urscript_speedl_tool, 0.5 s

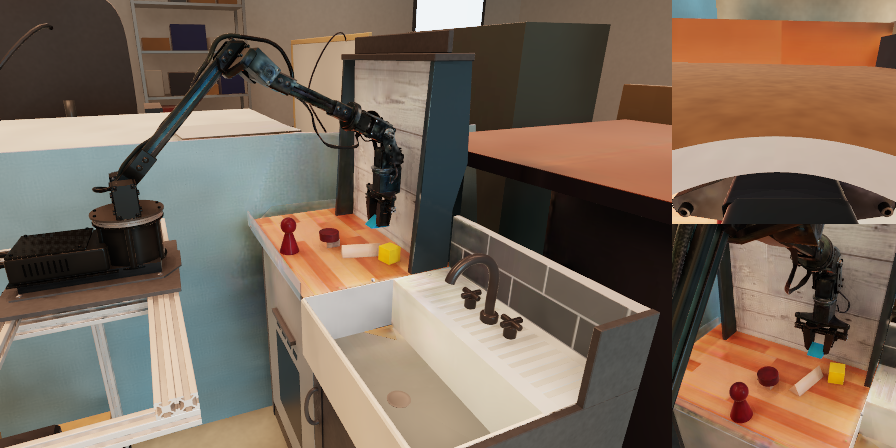R 80 290 804, -1 100 0, 41 0 -91, 28. Camera 362, 0 35 94, 100 0 0

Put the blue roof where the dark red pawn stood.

speedl(in_tool([-0.006, -0.124, 0.025, 0.00, 0.00, 0.44]), a=5)
rq_move(255)
